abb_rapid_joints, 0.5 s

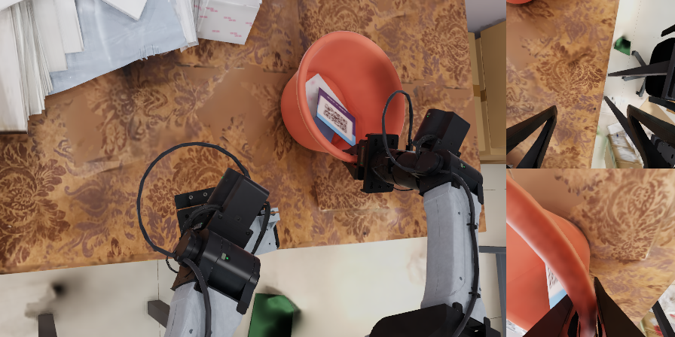R joints -28 115 95 -58 -11 62, 396 -344 102, 27 7 -96, -96 -1 -27, 17. L joints -31 93 75 -59 15 47, 267 -47 137, 5 -34 -94, -99 -16 1, 98. Camera 299 195 856, 9 -41 -91, -5 -91 41
T_ROB_R: MoveAbsJ [-28.0,114.9,95.1,-58.2,-10.5,62.3], vmax, fine, tool0;
T_ROB_R: g_MoveTo 16.6;
T_ROB_L: MoveAbsJ [-31.5,93.3,75.3,-58.9,15.3,47.2], vmax, fine, tool0;
T_ROB_L: g_MoveTo 97.6;

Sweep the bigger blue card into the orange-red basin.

T_ROB_R: MoveAbsJ [-27.7,115.8,94.0,-53.0,-6.9,62.9], vmax, fine, tool0;
T_ROB_R: g_MoveTo 0.0;
T_ROB_L: g_MoveTo 97.8;
